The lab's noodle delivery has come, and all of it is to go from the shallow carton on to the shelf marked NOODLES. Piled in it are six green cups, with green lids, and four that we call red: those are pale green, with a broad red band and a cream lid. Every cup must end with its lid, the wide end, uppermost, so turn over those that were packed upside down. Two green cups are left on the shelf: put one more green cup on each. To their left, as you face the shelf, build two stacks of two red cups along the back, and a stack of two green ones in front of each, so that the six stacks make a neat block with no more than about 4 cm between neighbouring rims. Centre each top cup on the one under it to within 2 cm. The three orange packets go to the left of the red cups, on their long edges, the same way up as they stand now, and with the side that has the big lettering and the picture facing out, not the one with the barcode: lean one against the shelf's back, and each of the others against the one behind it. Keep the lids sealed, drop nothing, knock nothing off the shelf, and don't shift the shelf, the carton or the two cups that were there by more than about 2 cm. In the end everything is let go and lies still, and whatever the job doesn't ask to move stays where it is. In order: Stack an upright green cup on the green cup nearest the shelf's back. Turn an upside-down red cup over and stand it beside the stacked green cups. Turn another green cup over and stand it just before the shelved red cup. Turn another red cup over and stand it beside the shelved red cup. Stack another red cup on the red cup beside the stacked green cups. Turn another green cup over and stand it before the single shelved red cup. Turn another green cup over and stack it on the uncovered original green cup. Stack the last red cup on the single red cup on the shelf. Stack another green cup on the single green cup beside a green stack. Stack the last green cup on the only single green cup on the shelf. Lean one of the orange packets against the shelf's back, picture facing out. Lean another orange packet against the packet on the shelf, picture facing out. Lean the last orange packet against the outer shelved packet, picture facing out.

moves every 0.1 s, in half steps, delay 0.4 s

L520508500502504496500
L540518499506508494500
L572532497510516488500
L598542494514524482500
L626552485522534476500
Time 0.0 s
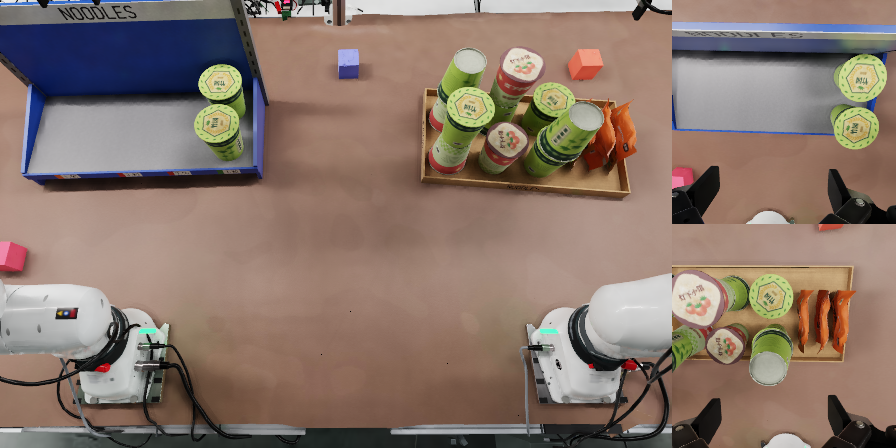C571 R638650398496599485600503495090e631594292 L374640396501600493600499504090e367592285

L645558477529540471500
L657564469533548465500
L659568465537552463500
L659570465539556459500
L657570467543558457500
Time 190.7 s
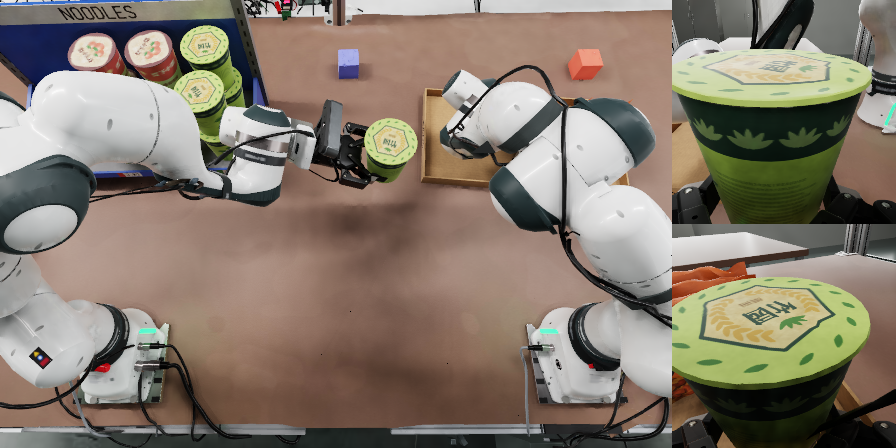C571 R633746382583545467462503407080e575633315 L519703356594533495495500400079e396603296

R361436439 L347366523500472494490
R343454437500484502490 L339380523500476496490
R329472436500470504490 L335390525500476496490
R323488434500454504490 L329404526500478496490
R327492434502442502490 L327416528502478496490
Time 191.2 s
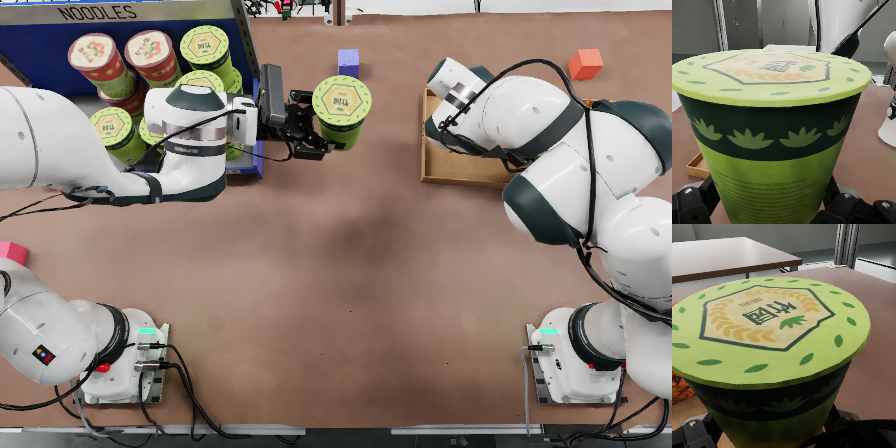C571 R621733378583545467463501407080e576625308 L496680362594532511512500401079e378591277

R335502435502432500490 L323432528502480496490
R341512437502426502490 L323444528502482494490
R353534443502428504490 L325458526502484492490e468524417
R363548447502430504490 L325466528502486492490e481520434
R385558458502440504490 L325480530502492494490
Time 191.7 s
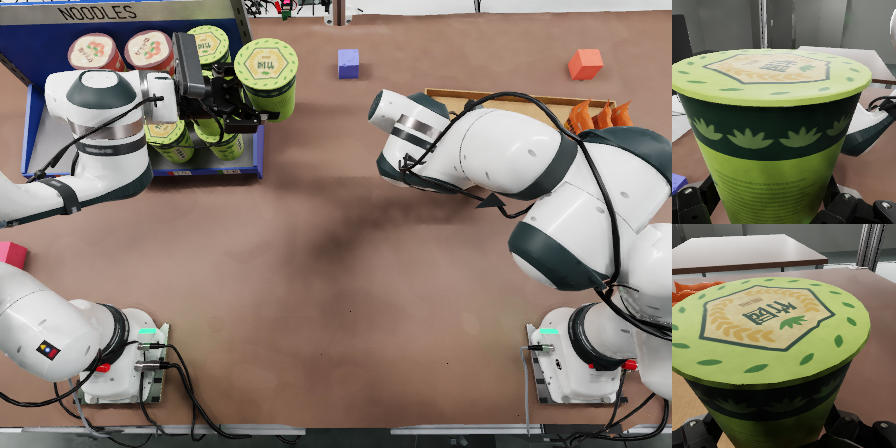C571 R586728366589545490489500401080e572620292 L460663369590533527529500404079e359590254

R403564468500450502490 L325488534502496494490
R426566480500462502490 L333504539502498494490
R440568491502472500490 L339520543
R460568501504480500490 L365544543
R472568503504486498490 L385564548
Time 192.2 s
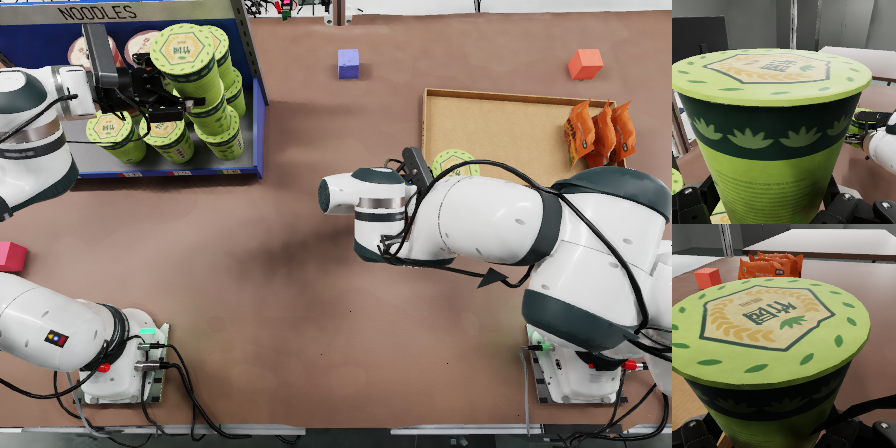C571 R558735354582547532536500407080e569619277 L425661374587533536538500407079e353594241

R482562508504492498490 L415590550506502502490
R486556508506496498490 L435608551506504502490
R486548510506500498490e466548491 L453616549504504504490
R486542510 L461614549506502502490
R486532510 L473596555506500502490
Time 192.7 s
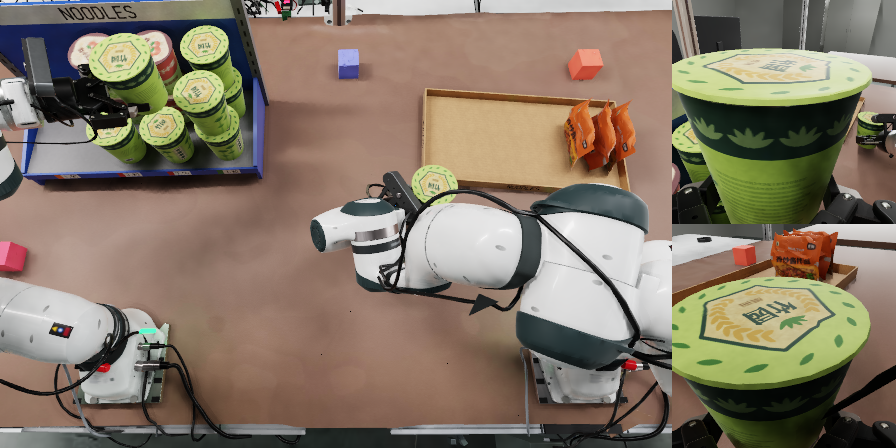C571 R549744351575549545551500414080e566621274 L399668375588530537540497408079e352593244

R486524508 L481580560508498500490
R488518506 L489562562510498500490
R488516504 L493548562510498498490
R490514504 L495536560510496498490
R490514504 L497528558510496498490
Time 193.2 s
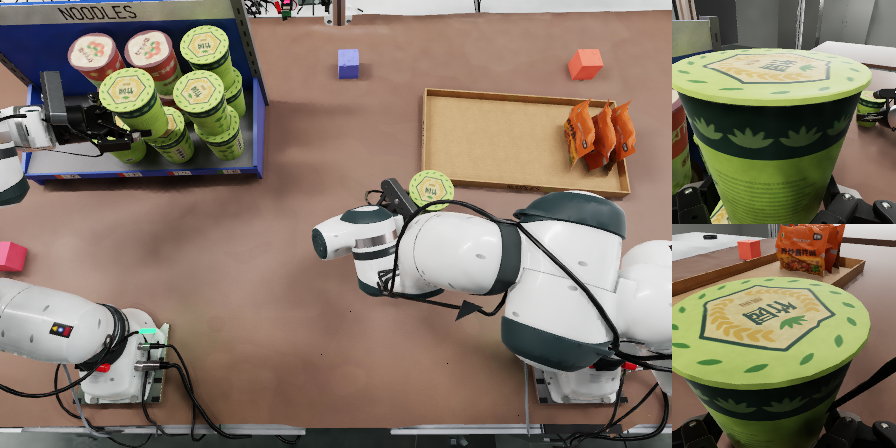C571 R549751351574547547554499416080e562626273 L390693376588532534537496407079e355590266

R492514502e484524482 L497520556512496500490
R496512500e486522480 L499516554512496500490
R496508500 L497506552512496500490
R498504498 L495504548510496500490
R500506498 L495504544508496502490
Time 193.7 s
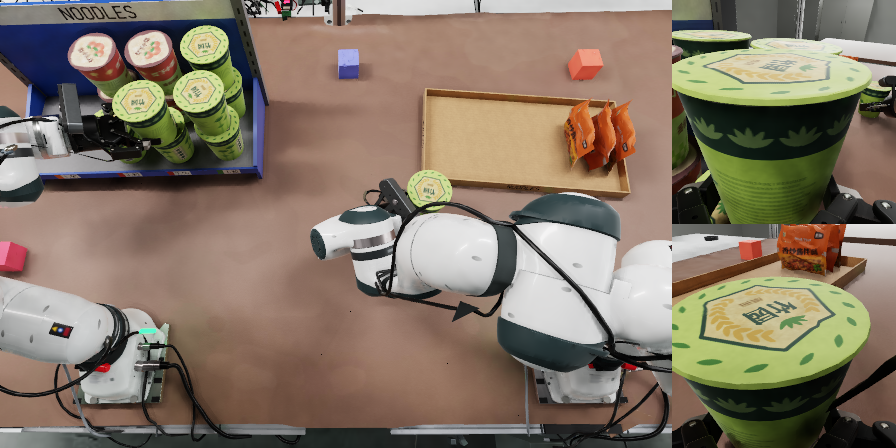C571 R548752352574547547553501415079e561627273 L390704378589532533537495407079e358591280

R500506498 L493504544508496502490
R502506498 L493504542508496502490
R502506498 L493504542508496502490
R502504498 L495504538508496502490
R502504498 L495504528
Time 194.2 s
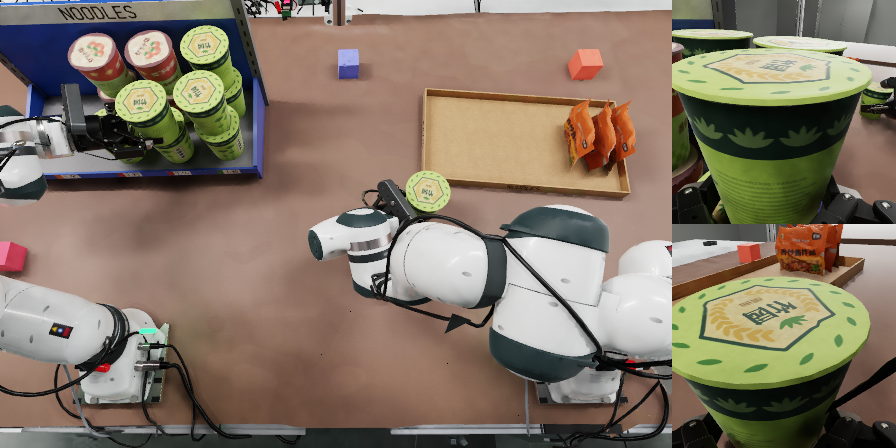C571 R548752352575546548552502415079e560630270 L391705379589531534536496407079e359592284

R502504498 L498502514
R502504498 L496502504
R502504498 L496502498
R502504498 L496502496
R502504498 L496502496
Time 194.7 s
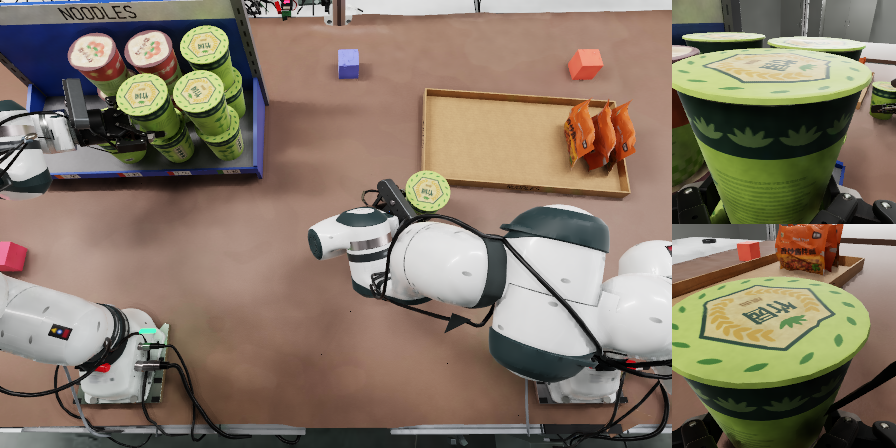C571 R547753352575546547552501415079e560630270 L390705385588530536538499408079e360593287

R502504498 L498502494
R502504498 L498502494
R502504498 L500502494
R502504498 L500502494
R502504498 L500502494
R502504498 L500502494
R502504498498500502514 L500502494500500500514
R502504498498500502511 L500502494500500500511
R502504498498500502511 L500502494500500500511
R502502498500500502509 L500500496500500500507
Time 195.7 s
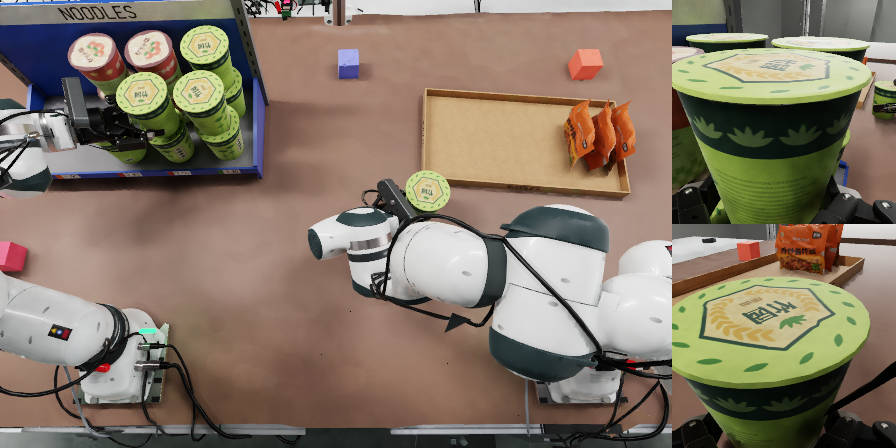C571 R547753352575546547552501415079e560630270 L390705385588530537538500408079e360593287

R504492500 L494492494498498496500
R502488500 L484486492498494494500
R494492496502498498500 L470486485498488492500
R488496492502496498500 L458482481498484490500
R478496486502494498500 L448466479500480488500
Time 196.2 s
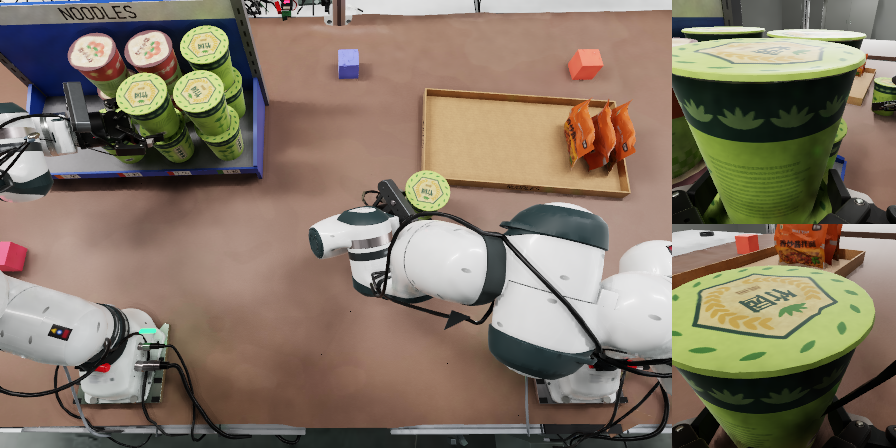C571 R547755352575548546552501415090e560630271 L390707384588531537539500408090e360593287

R466494481500492500500 L442448481504478486500
R454484477502490504500 L442438481506478484500
R445476475502490506500e507490468 L446432483508478484500
R443456473502490510500e517474468 L468440487508486488500
R445442471500492514500 L488450492506492490500
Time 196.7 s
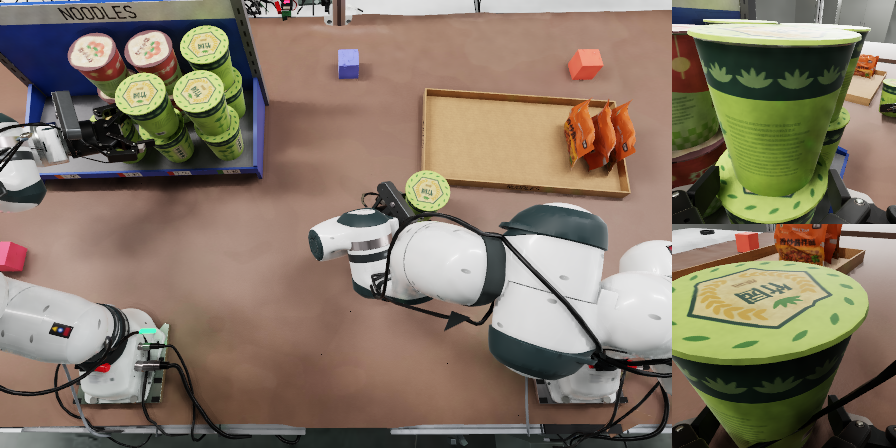C571 R547755350574549546553500415090e560630270 L382709381585531543546497411090e358593286

R453430473500494516500 L504462496504498492500
R461426475498498516500 L508470498504500494500
R478440482498500512500 L506474500
R496458486498500506500 L504474502
R510472490 L504476502
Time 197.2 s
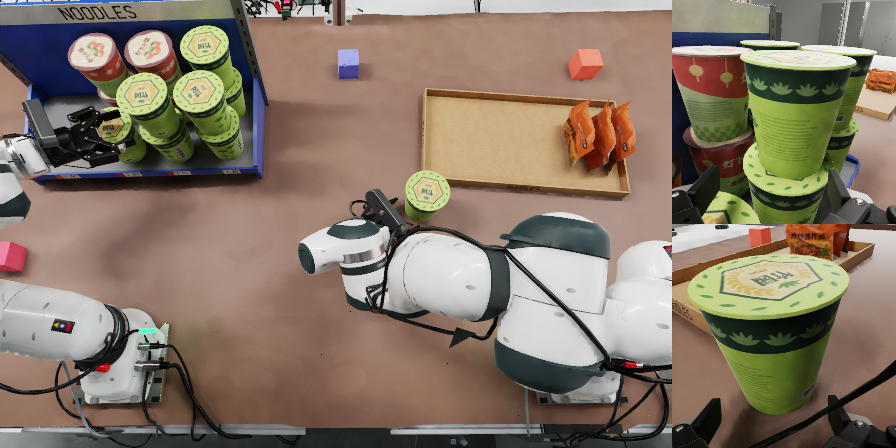C571 R537753346569551551558503419090e560629267 L374703379581525553555497417090e355591278

R512480492 L502480500
R510482494 L502488500
R508482494 L500494498
R506482494
R504484496
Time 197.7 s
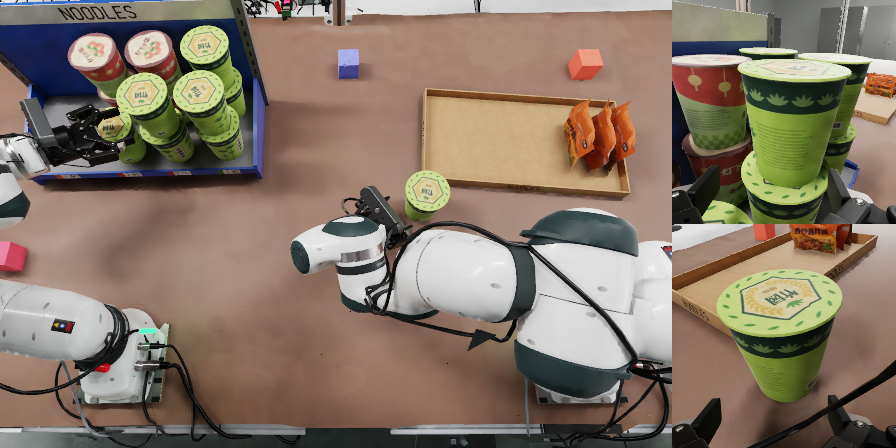C571 R532747344565556551558506419090e564624266 L374701379582523553555498416090e355591276

R504488496
R502494500
hold
hold
hold
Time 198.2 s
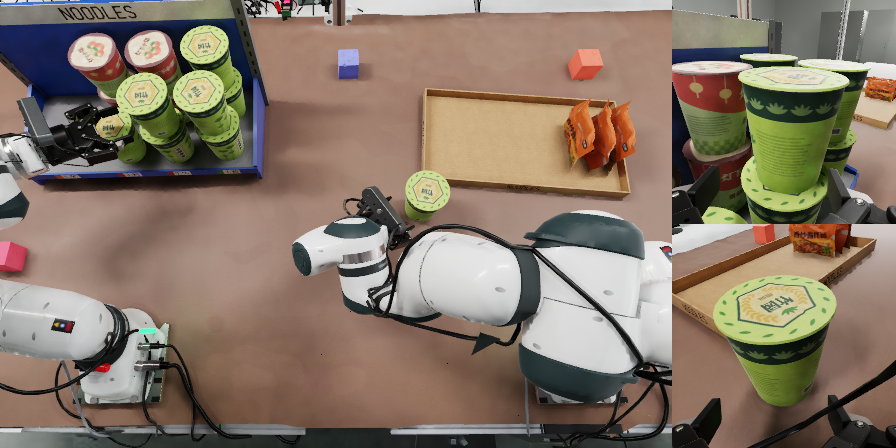C571 R533745343565556551559506419090e565623265 L374700379582522554555498417090e354591275

R498504502
R498504502
R498504502
R498504502
R498504502
R498504502
R498504502
R496482494498502500500 L498482492498504504500
R494460486 L494460484498506506500
R505438460490502496500 L495424472498508508500
R515420436484504494500 L493392466500510512500
R536410403474504491500 L509366456502512514500
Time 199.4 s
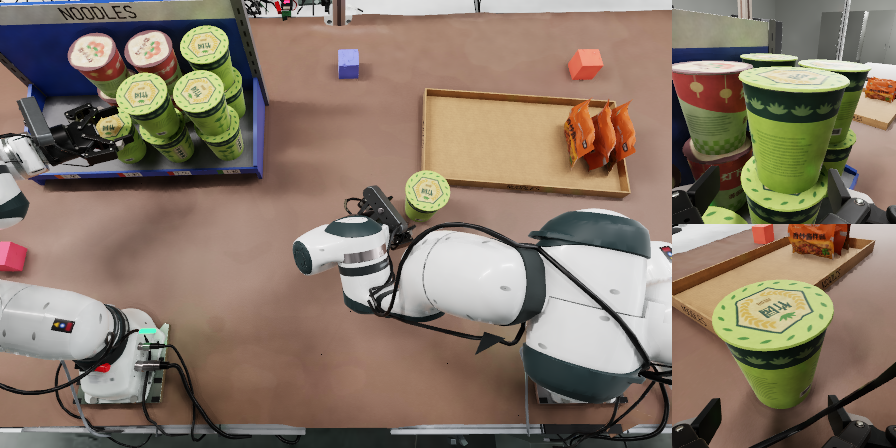C571 R534744343565556551559505419090e566621265 L374700378582522553555497417090e354591273

R555406377466506489500 L527354449502514516500
R574414382462506491500 L561362441502516516500
R586424394460506491500 L587380438504518516500
R604438428458506495500 L623406437504522518500
R617448452458506495500 L645428439502524520500
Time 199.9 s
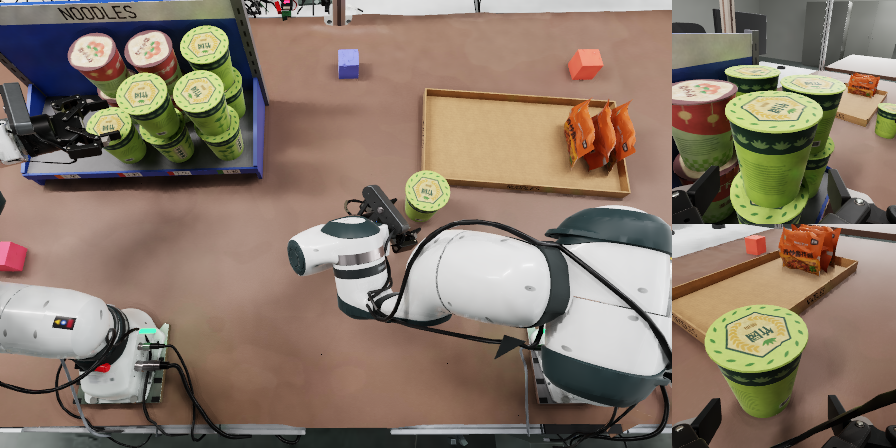C571 R536734335570555546557496418090e570616265 L375687373585527545548497412090e353591258

R640458489450508497500 L665450443502528520500
R660464513442510499500 L675464450502530520500
R671474544432512505460 L683478460502534516500
R677482558428512511460 L687484468502534510500
R671490572426510520460 L690486478502534504500
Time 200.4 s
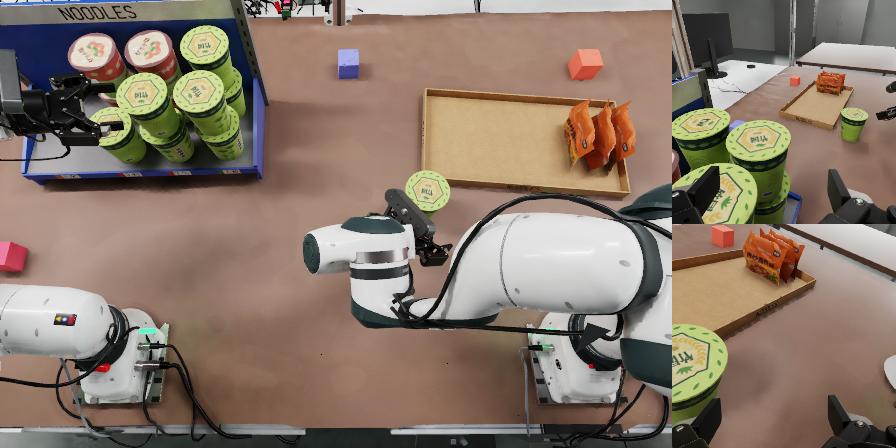C571 R552721321576557530553472420090e585604268 L394665363588535533534501406090e356597232

R660496579425508528467 L692488486500534502500
R650500589427506537483 L696492494498532500500
R642502599431504541491 L700498502496532498500
R630502609437502549500 L706504506494532496500
R620502615441500553500 L708510506494532494500
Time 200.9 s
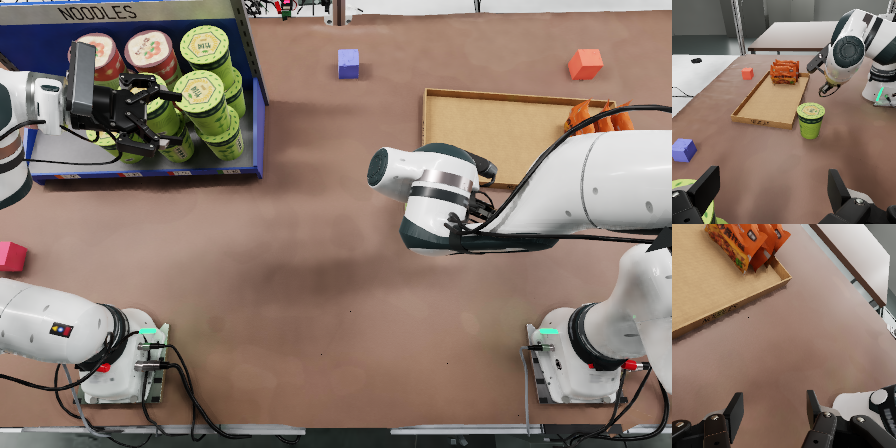C571 R580717330579561502547442434058e601596278 L424661353589543514513505401090e355599228

R607500630449498557500 L710522510494530492500
R603500648453496555500 L710532512496528490500
R599504666461494553500e415572622 L708548514494526488500
R598508678467492551500e417596654 L706560516494524488500
R592514682471490551500 L696584520494520488500
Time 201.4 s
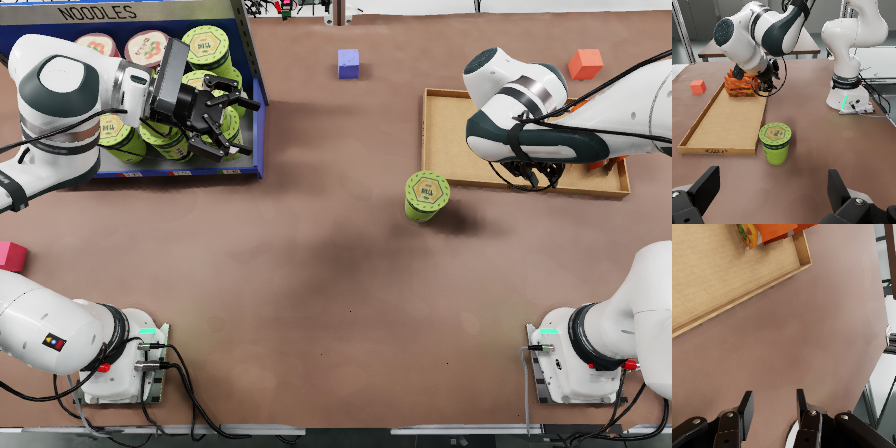C571 R613716350557574464566433467041e613595290 L462660347589544492490502401090e359592247

R586516686473488553500 L690600524494516488500
R580516686481488552500 L671626530496510490500
R574516684485488550500 L657646533498506492500
R565516667491488542500 L631666539500502492500
R557514653495490536500 L609678542502500494500
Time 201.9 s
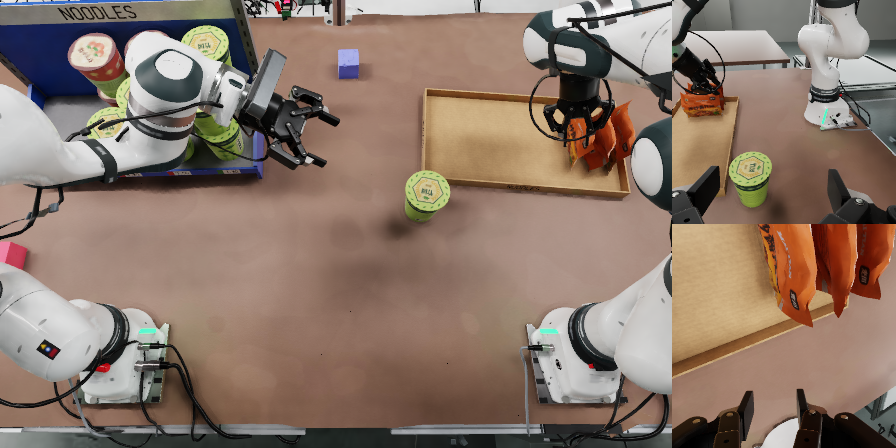C571 R631714374528581449589458481041e608602305 L492668344588540476475498403090e372590270

R545518627497490528500 L587686544502498494500
R538522607498492522500 L573690546502498494500e587614622
R525536569500492514500 L567690543502496494500e580622616
R515548538500494508500 L563688543502496494500
R504540518 L559670543502496494500
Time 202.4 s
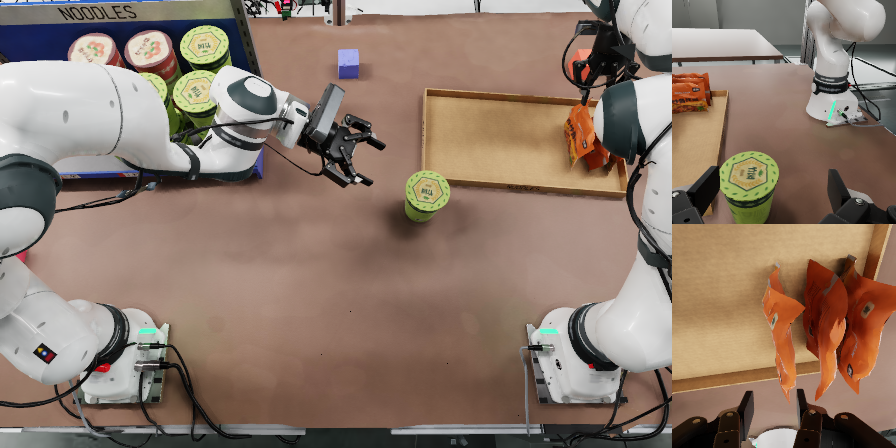C571 R648715405501582443599491489041e617626335 L517697347588537469469495405090e393601296

R494524510 L555654541504496494500
R494510514 L557626533504494494500
R496504514 L560604523504494496500
R498504512 L566578509504496496500
R500508506 L570558499504496498500
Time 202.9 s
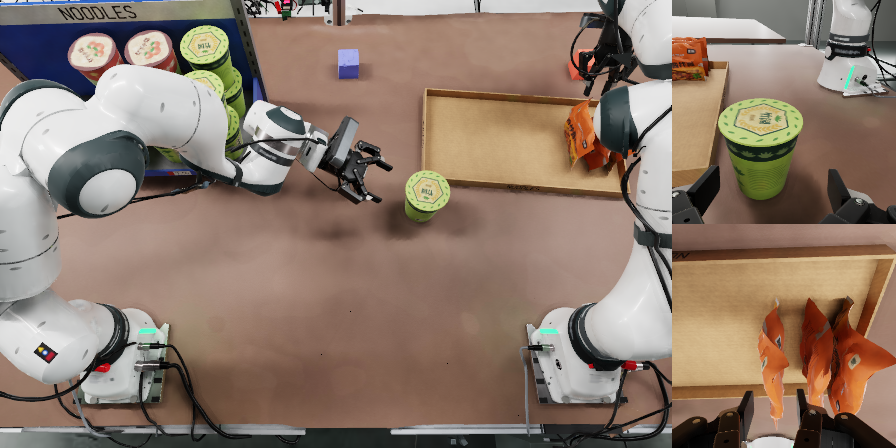C571 R653721413496582443600500492041e626640344 L523727351588537469468495405090e405618313

R502508502 L556540497506496498500
R504508500 L540528499506496498500
R504504500 L526522501504496498500
R504500500 L516518504504496498500
R502496500 L514520504502494498500
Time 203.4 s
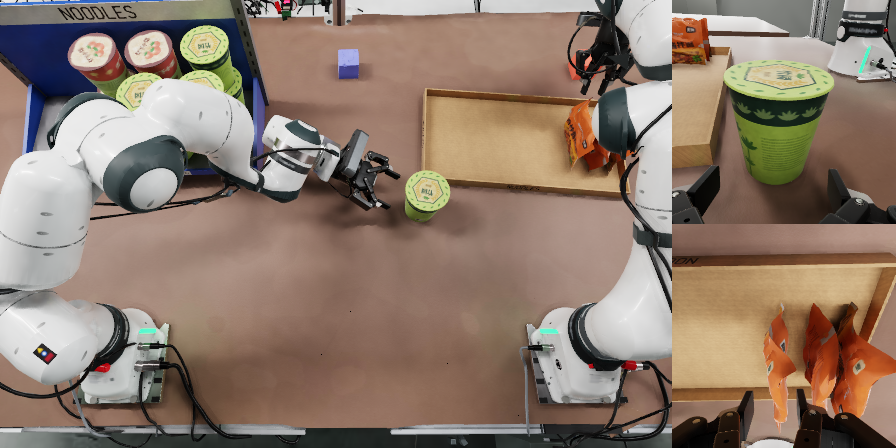C571 R651721415496582443600500493041e626641344 L532745354588535469468495405090e412634321

R500496500 L512520502
R498496500 L512520500
L510516496
L508508498
L504502500
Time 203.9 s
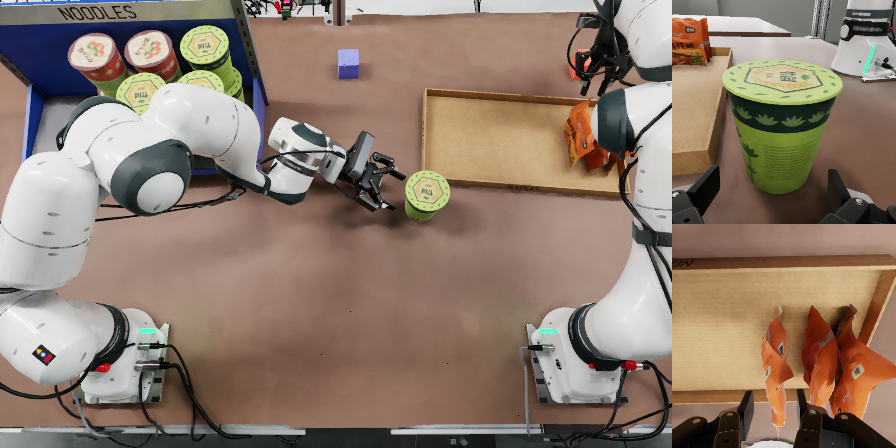C571 R652722415496582443600500493041e626642345 L534746355589535470469496405090e414636320

L500496502
L498496502
L496496502
L496498500
L496498500
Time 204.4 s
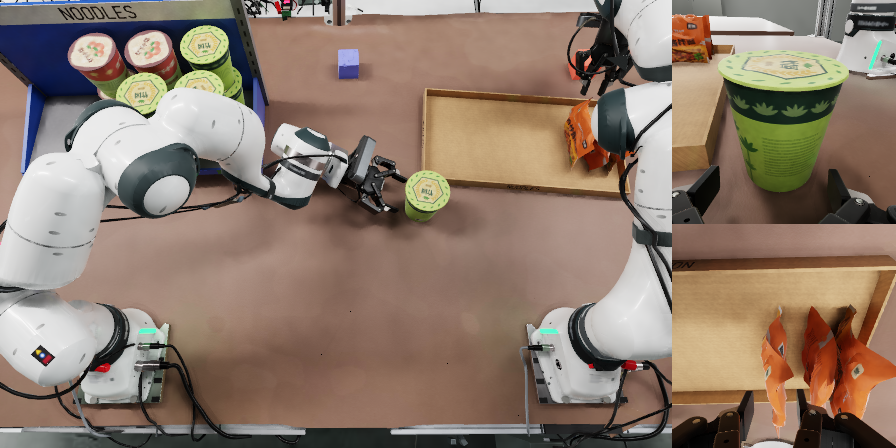C571 R652722415496582443600500493041e626642345 L536749354589535471470497405090e415638321

L496498500
L496498500
L496498500
L496498500
R498512488 L514500494500502498500
R498526478 L530504487502504496500
R497540468 L546508481502506494500
R497544464 L556514481502506494500
R495534466 L552518485500506496500
R495524466 L548522487500504496500
R495516470 L540522491
R497512472 L536520493500502496500
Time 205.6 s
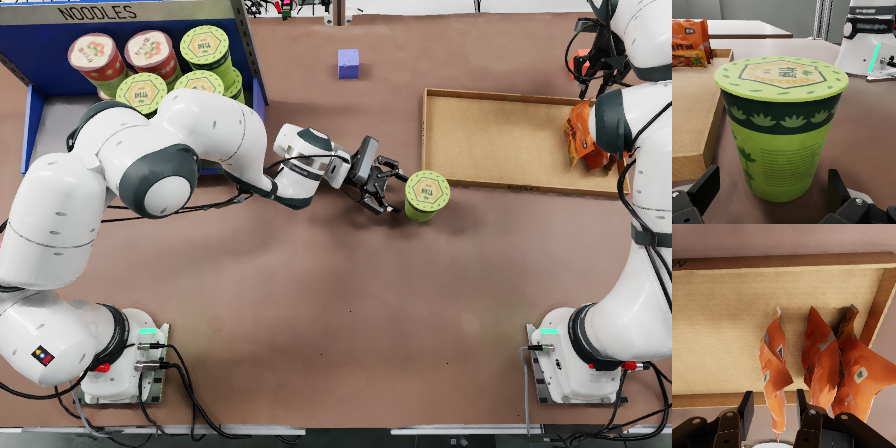C571 R652726413496582443600499492041e625642345 L539748353589534470469498405090e416639320

R496510476502496504500 L532516495
R496510476502496504500 L528516493
R498512478502496504500 L528514491500502498500
R498514478504496504500 L526514489
R498512480504494504500 L524514490
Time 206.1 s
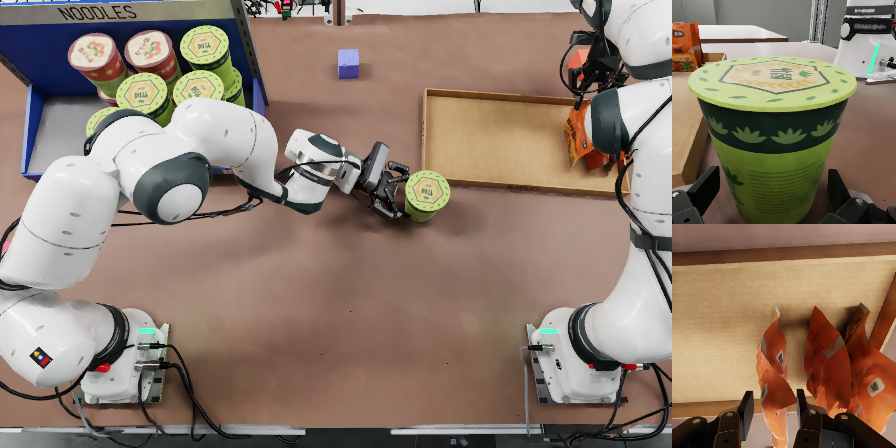C571 R652731410496581442600498491041e622640343 L545750350590532469467499405090e419644320

R498506482504494504500 L520512494
R496500484502494504500 L516510496
R498496486502494504500 L514510498
R498496488502494504500 L512510498
R500496488502494504500 L512510498
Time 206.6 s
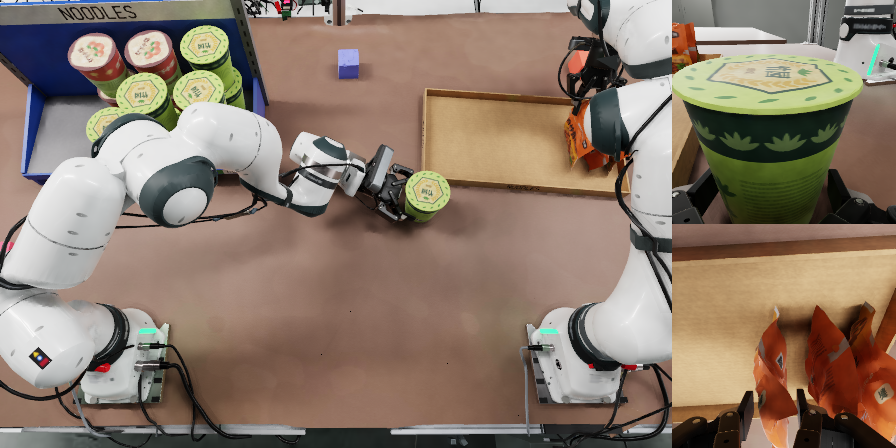C571 R651734408496581442599498490041e621639343 L548751349590531468467499406090e420646320

R500498488 L510508498
R502498490 L508506498
R502500492 L504502500
R504502494
R506502498
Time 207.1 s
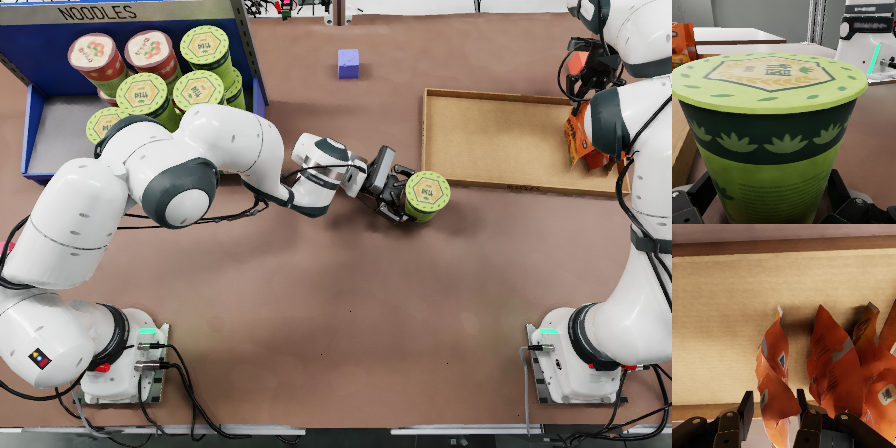C571 R651734407496582443600499492041e620637342 L549751349590531468467499406090e421647320

R506502500
R506500502
R504500502
hold
hold
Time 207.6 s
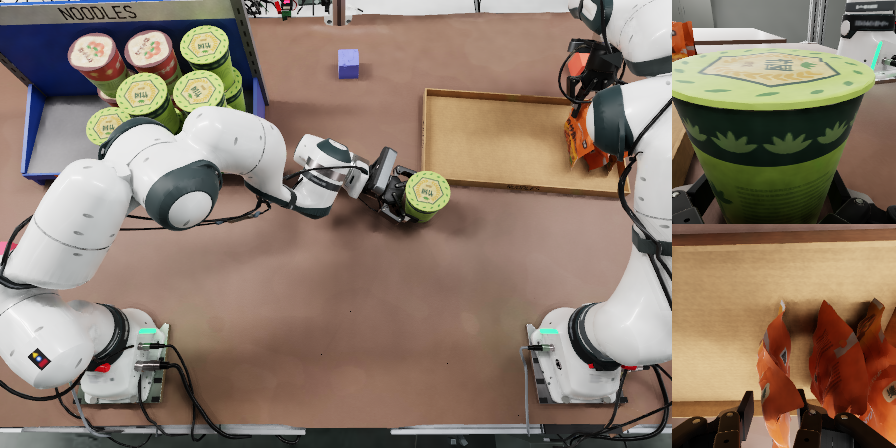C571 R651734406495582443600501492041e620635341 L550752349590531468467500406090e422648320

R500500504
R500502504
R500502504
R500500504
hold
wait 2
